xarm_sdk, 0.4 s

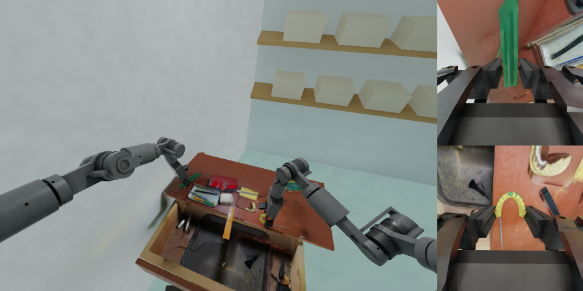R 507 -225 201, 0 0 -100, 98 -19 0, 50. L 717 191 201, 13 -12 -99, -76 -65 -2, 28. Base. Camera 108 1 1084, 71 0 -70, -1 -100 -1
right.set_servo_cartesian([506.6, -224.7, 201.4, -179.8, 0.0, 79.1])
right.set_gripper_position(572)
left.set_servo_cartesian([717.2, 190.8, 201.2, -178.9, -9.8, -49.5])
left.set_gripper_position(322)
base.move(0.0, 0.0, 0.0)

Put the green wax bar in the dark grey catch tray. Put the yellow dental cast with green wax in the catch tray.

right.set_servo_cartesian([506.7, -224.7, 201.4, -179.8, 0.0, 79.1])
right.set_gripper_position(509)
left.set_servo_cartesian([719.0, 192.0, 201.4, -179.0, -10.0, -49.2])
left.set_gripper_position(262)
base.move(0.0, 0.0, 0.1)
